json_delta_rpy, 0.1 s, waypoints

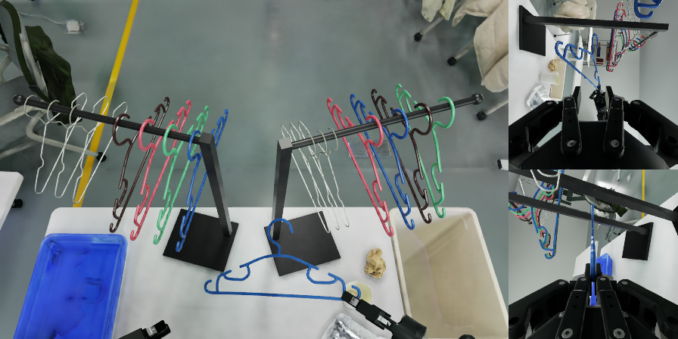R 305 -224 351, 58 79 -20, 10 -31 -95, 6. L 235 192 336, 55 -83 -6, 8 -2 100, 38. Camera 159 -25 1223, 48 2 -88, 2 -100 -1

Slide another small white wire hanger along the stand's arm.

{"right": {"position": {"x": 6.2, "y": 29.8, "z": -9.1}, "rotation": {"roll": 9.0, "pitch": 5.9, "yaw": 5.2}, "grip": 0.00}, "left": {"position": {"x": -2.2, "y": -3.7, "z": -0.2}, "rotation": {"roll": -0.9, "pitch": 0.1, "yaw": -0.1}, "grip": 0.45}}
